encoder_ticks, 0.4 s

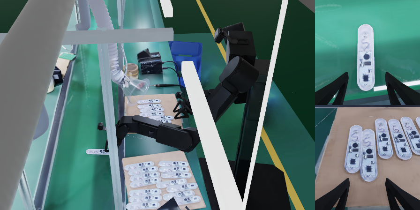R joints 22 2 24 -114 9 -12 42, 288 -75 32, 76 15 -63, 20 -98 1, 59. L joints 35 -16 -31 63 29 24 -55, 598 226 19, 55 5 -83, 9 -100 0, 61. Camera 163 1561 1213, 11 -82 -56, -99 -14 0
2300,2069,2327,748,2146,1916,2529,59,2443,1871,1700,2763,2383,2317,1426,61

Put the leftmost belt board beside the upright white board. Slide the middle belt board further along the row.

2297,2075,2332,748,2145,1914,2529,60,2462,1882,1704,2712,2391,2299,1453,61
